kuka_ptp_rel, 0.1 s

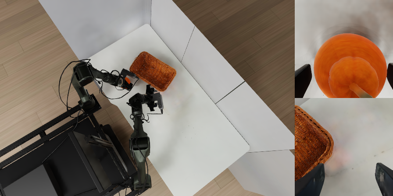R joints 61 126 -99 -44 58 112, 367 56 147, 62 -7 -78, -44 -86 -27, 68. L joints -9 97 -29 50 15 -82, 265 300 34, 26 13 -96, 42 -91 -1, 99. Camera 106 -208 1376, 16 23 -96, 81 -59 0

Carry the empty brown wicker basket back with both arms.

R: GRIP(68.0)
L: PTP_REL {A1 -0.48, A2 -3.22, A3 -0.63, A4 -7.00, A5 3.14, A6 6.99}
L: GRIP(99.8)
